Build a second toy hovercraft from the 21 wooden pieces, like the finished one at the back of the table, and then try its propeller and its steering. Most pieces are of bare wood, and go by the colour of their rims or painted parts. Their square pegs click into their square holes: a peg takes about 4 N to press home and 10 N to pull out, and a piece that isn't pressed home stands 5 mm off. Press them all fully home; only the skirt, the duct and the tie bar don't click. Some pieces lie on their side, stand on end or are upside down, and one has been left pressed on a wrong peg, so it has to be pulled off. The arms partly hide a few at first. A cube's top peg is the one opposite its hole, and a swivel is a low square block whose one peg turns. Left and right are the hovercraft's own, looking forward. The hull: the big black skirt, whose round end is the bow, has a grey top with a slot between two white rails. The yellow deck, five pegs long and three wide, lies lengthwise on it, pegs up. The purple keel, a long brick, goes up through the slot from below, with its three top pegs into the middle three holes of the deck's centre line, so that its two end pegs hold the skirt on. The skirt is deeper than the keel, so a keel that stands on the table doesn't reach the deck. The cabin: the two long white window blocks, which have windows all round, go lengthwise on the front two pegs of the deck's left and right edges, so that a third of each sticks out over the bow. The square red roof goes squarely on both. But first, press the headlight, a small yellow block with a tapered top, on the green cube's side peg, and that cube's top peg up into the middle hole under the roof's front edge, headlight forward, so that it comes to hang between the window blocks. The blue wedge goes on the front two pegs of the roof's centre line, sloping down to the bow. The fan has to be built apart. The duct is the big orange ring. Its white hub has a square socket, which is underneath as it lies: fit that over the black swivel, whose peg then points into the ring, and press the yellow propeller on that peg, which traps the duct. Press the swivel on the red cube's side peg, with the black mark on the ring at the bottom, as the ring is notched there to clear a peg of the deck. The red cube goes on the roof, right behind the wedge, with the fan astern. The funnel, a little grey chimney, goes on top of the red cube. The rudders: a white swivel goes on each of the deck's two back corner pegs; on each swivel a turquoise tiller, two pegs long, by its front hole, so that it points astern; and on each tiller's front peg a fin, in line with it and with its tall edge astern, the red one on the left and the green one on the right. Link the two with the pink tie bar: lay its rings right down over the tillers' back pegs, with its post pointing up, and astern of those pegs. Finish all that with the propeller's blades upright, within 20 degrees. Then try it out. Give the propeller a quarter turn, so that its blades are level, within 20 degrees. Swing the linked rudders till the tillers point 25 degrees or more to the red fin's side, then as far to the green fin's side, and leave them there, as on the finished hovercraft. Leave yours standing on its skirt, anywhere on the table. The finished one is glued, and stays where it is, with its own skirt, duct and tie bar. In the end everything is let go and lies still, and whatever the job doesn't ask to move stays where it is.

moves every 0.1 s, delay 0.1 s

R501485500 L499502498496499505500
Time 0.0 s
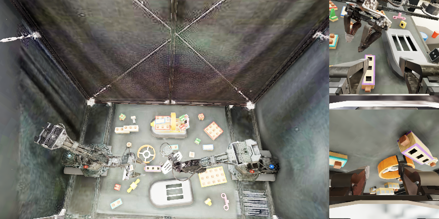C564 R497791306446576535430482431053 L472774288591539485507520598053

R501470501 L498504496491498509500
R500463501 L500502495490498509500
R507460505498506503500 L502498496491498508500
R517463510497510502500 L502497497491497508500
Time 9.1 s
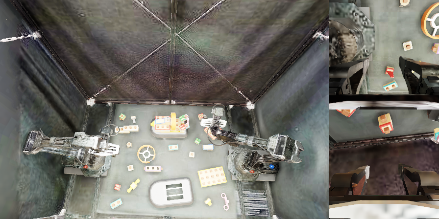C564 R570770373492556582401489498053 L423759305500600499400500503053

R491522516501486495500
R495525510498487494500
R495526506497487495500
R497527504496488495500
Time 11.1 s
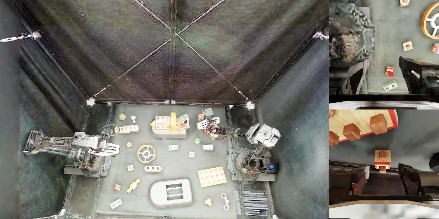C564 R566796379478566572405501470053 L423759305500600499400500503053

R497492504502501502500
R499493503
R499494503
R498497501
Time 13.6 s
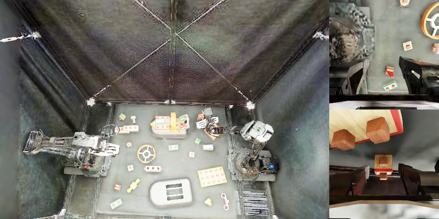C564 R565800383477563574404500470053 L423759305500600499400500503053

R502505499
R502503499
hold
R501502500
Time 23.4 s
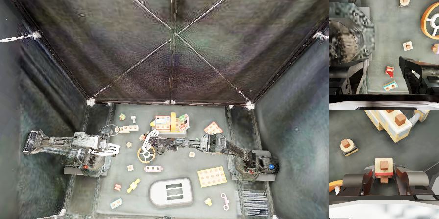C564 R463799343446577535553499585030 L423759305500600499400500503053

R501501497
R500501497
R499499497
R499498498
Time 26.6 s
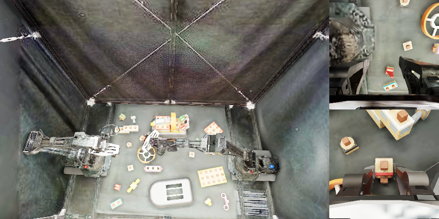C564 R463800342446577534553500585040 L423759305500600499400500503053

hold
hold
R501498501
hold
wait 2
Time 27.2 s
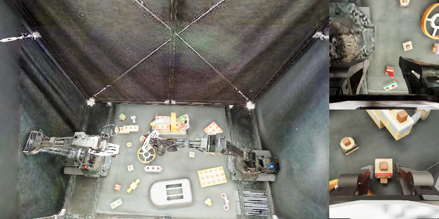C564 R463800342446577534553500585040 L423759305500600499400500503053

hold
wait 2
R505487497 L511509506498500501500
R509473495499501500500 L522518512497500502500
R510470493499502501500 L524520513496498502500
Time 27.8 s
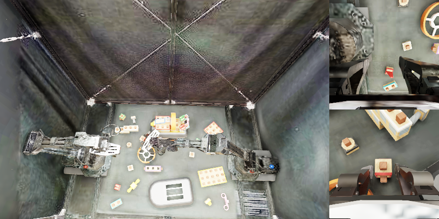C564 R464796341446577534554500584040 L426761307500600498400500504053

R510476494496506502500 L522523516496498502500
R511486494493509502500 L521526519495499501500
R512489496491512502500 L521528523495498501500
R509494497494509502500 L513520516496498501500
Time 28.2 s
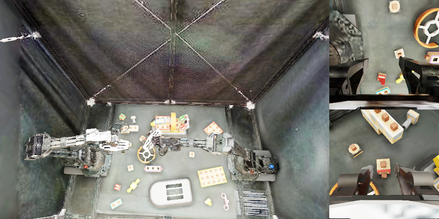C564 R468788340447578534561507579040 L434769313498600492400498502053

R509495497494509502500 L510520517497498500500
R510494497493510502500 L510524520496499500500
R512493496492512502500 L512528526495497499500
R508496497494508502500 L507520518497497499500
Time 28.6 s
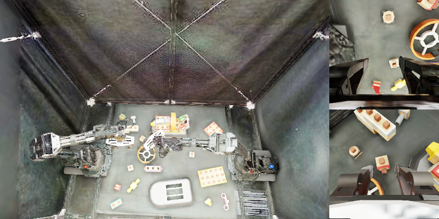C564 R471784339449579534570515570040 L438777321498599488400498501053

R509496497494508502500 L504520519497497499500
R510496496493510502500 L503524521497498499500
R512494497492513502500 L502529528496496498500
R508498496494509501500 L501520519498497498500
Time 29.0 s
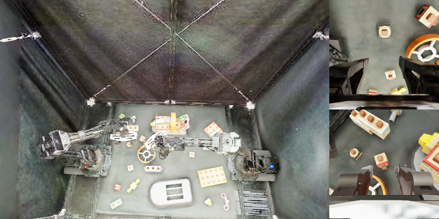C564 R474781338450580534577522560040 L440785329499599484400499498053

R511496495493511502500 L500524513499497499500
R515495495491514503500 L499532508498499499500
R512495495493512502500 L498528506
R514494495492513503500 L498514503
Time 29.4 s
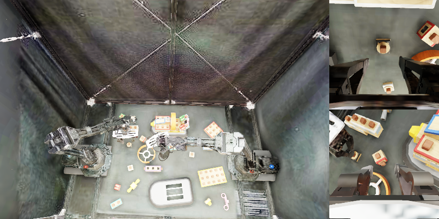C564 R478778337452581534583529547040 L440794333500598482400499496053

R517494494490516503500 L499504499
R520491493488519504500 L499500498
R521491492488520504500 L498499498
R522492492488520503500 L498499498
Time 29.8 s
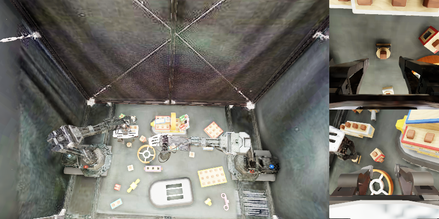C564 R484773335455583533589538524040 L440795334500598482400499495053

R522493491488520503500 L498499498
R523494492488520503500
R523493491488521503500
R523495492488521503500
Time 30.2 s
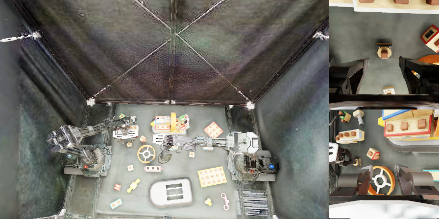C564 R492768333459585532589544496040 L439795333500598482400500495053

R523496491489520503500
R523495490489520503500
R523496490489521503500
R524497490489521503500
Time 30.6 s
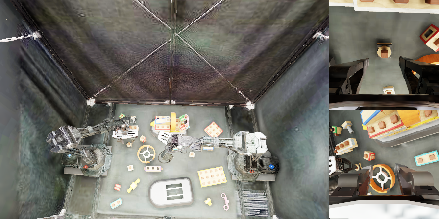C564 R500764331462588530583547469040 L440795333501598482400500495053

R524498491489521502500
R524498490489521502500
R524499490489521502500
R524500490489521502500
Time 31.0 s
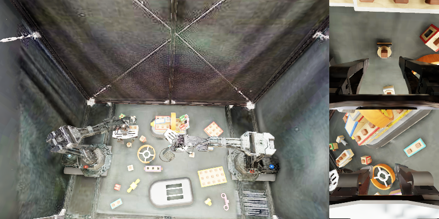C564 R509760328465590528569545443040 L440795333501598482400500495053

R524501490489521501500
R525502490490522501500
R525502489490522501500
R525501489490522501500
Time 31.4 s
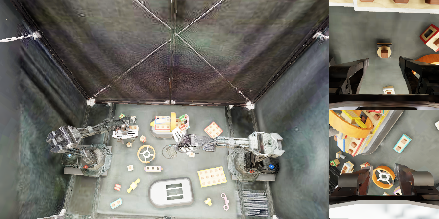C564 R518758325469592525550539422040 L440795333501598482400500495053

R525502490490522500500
R525503490490522500500
R525503489491521500500
R525504489491522500500
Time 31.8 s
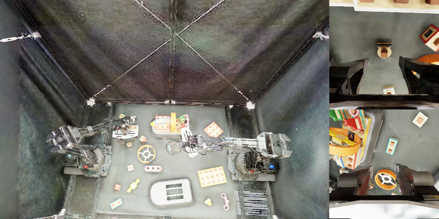C564 R527755322472593522526530408040 L440795333501598482400500495053

R525504489491522500500
R525505489491522499500
R525505489491522499500
R526507490492522499500
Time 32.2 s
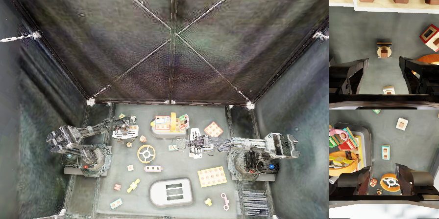C564 R537754319475595519499520402040 L440795333501598482400500495053

R525507490492522499500
R525507489492522498500
R525507490492522498500
R525508490492522497500
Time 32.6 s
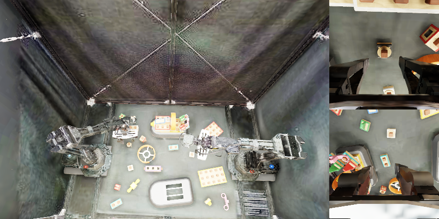C564 R546753316478596517473510404040 L440795333501598482400500495053

R526509490492522497500
R525509490493522497500
R525509490493522497500
R525509490493522496500
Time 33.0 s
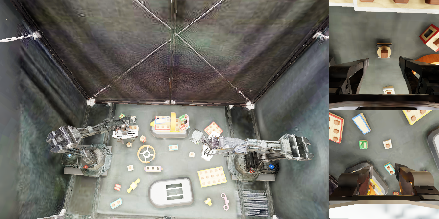C564 R556752312482597513448502415040 L440795333501598482400500495053

R526510490493523496500
R525511490494523496500
R525511490494522495500
R525511491494522495500
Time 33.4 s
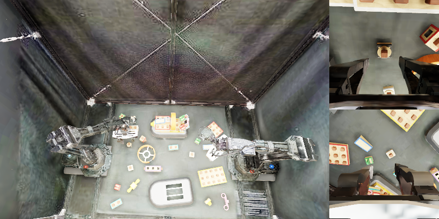C564 R566753309485598510426495433040 L440795333501598482400500495053

R525512491494523494500
R524512491494523494500
R525512491494522494500
R525512491495522494500
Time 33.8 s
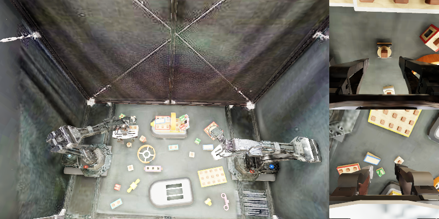C564 R575754306489599506410492456040 L440795333501598482400500495053

R525513491495523493500
R515511494497514494500
R513510495497513494500
R514511495497513493500
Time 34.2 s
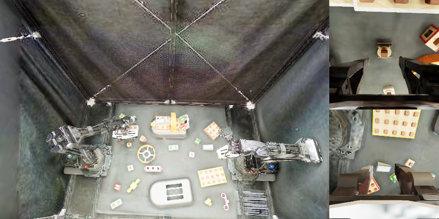C564 R583755304491600503403492476040 L440795333501598482400500495053

R514511495497514493500
R509510497498509494500
R507509498498508494500
R507509498498508494500
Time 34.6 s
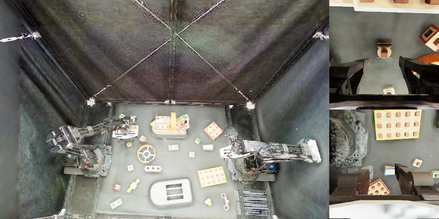C564 R587756302493600501401493489040 L440795333501598482400500495053

R507509498499508493500
R507509498499508493500
R507509498499508494500
R507509498498508494500
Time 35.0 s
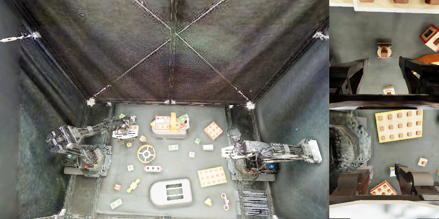C564 R590757301494600501400494498040 L440795333501598482400500495053

R504508499499506494500
R502508500499503494500
R500507501499502494500
R499507501500501494500
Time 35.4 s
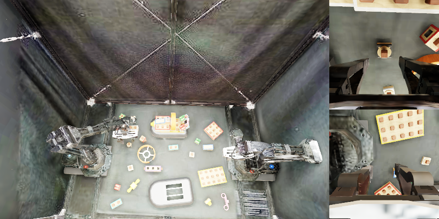C564 R591758301494600500400494502040 L440795333501598482400500495053

R499507501500501494500
R499507501500501494500
R500505501500501496500
R500503501
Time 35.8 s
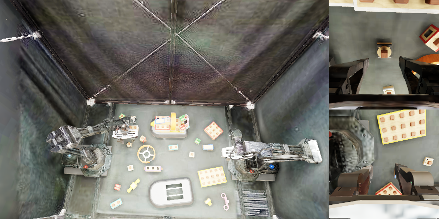C564 R591759301498600500400498502040 L440795333501598482400500495053

hold
hold
hold
hold
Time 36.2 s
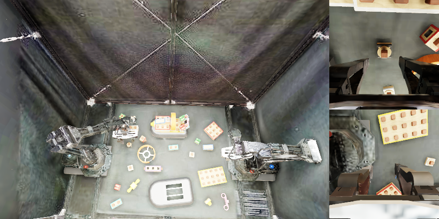C564 R591759301499600500400499503040 L440795333501598482400500495053

hold
L501502501
L500505501
L500508500
L499509499
L499508499
L498509498
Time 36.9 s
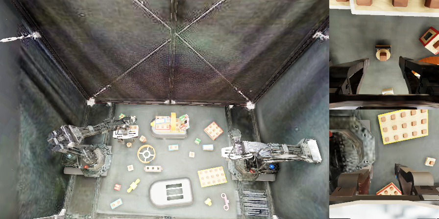C564 R591759301499600500400499503040 L440797334502598483400501495053

L498510498
L498509498
L498509498
L498510497
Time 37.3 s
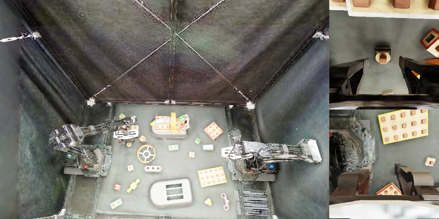C564 R591759301499600500400499503040 L440800334502598483400501495053

L498508497
L498508497
L498509497
L498509497
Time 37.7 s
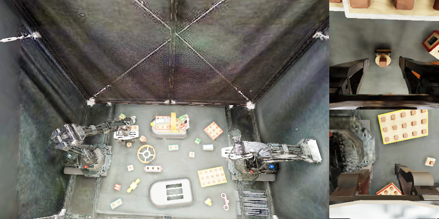C564 R591759301499600500400499503040 L440802334502598483400501495053

L498509497
L498510497
L499508497
L498506497
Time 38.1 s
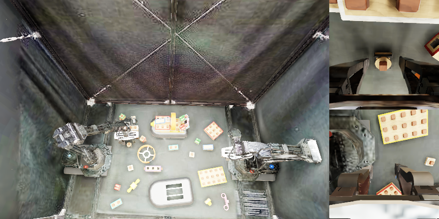C564 R591759301499600500400499503040 L440804334502598483400501495053

L498503496
L498502496
L499502497
L498502497
L498502497
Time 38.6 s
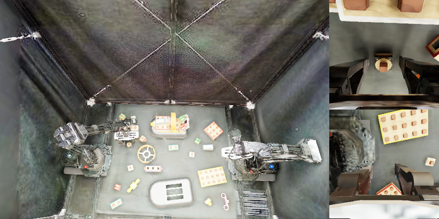C564 R591759301499600500400499503040 L440805333501598482400500495053

L499501498
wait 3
L501501499
L500502500
L500503500
L500503500
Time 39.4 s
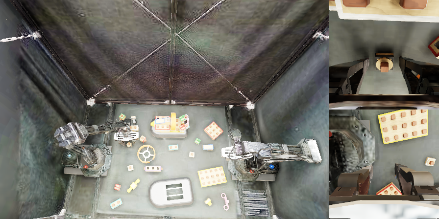C564 R591759301499600500400499503040 L440805333501598482400500495053

L501502500
L500502500
L500502500
L499502500
L500502500
L500502500
L500502500
L500502500
L500498500
L500495500
L499496500
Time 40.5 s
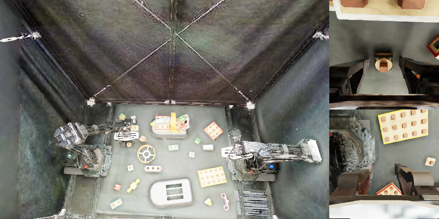C564 R591759301499600500400499503040 L440805333501598482400500495053

L500497501
L502496502
L503496502
L502497502
L503497502
L502497502
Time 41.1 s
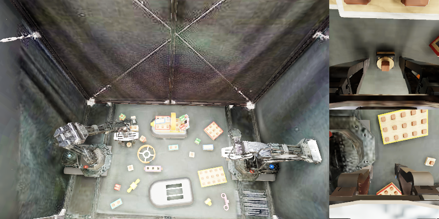C564 R591759301499600500400499503040 L439805332500598481400499496053

L501498501
L501498501
hold
hold
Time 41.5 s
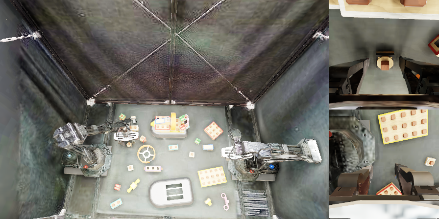C564 R591759301499600500400499503040 L439804332501598482400500495053

hold
L501500501501499499460
L502500501501500499460
L501500500500500500460
L500501500500500500471
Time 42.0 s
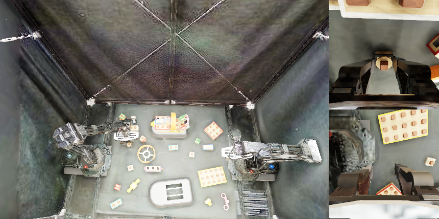C564 R591759301499600500400499503040 L440804333501598482400500495030

L500501500500500500471
L500501499500500500471
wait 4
L501484500500497500490
L502469501500495501490
L511469505501489500490
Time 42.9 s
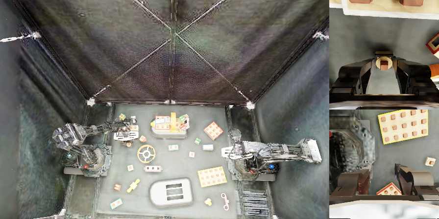C564 R591759301499600500400499503040 L440800333501598482400500491030

L517478509502483499490
L520486510502479499490
L521488510502479499490
L522489510502479499490
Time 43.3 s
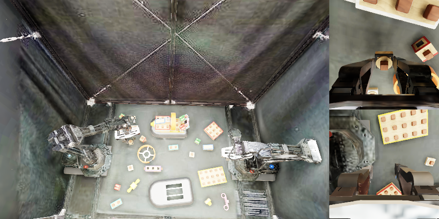C564 R591759301499600500400499503040 L445794335505599485406500467030

L521490509501478499490
L521490509500478499490
L521491509500479499490
L521491509500479498490
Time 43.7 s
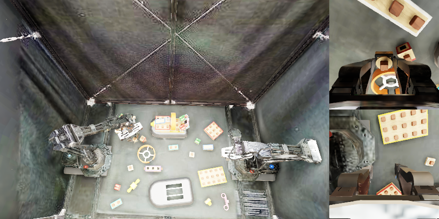C564 R591759301499600500400499503040 L452791339510599488418501442030

L521490509500478498490
L521490509500478498490
L521491508499480498490
L515493506499487498490
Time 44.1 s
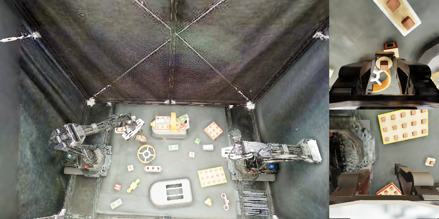C564 R591759301499600500400499503040 L459788341514598490437502422030

L510500504500492499490
L507505504500495499490
L506507503500496499490
L505508503
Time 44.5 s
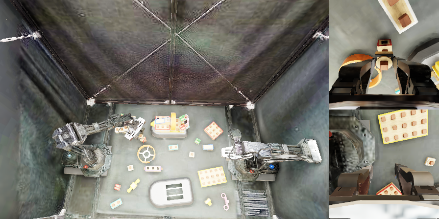C564 R591759301499600500400499503040 L461789343516598491444502417030

L504508502500497500490
L503508501
L502505500
L501503499
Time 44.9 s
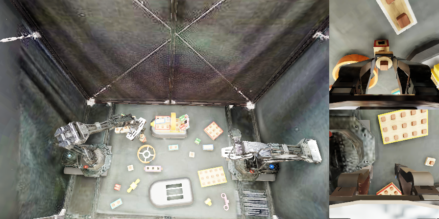C564 R591759301499600500400499503040 L463791343517598492446502416030

L500501497
L501501497
L500501498
hold
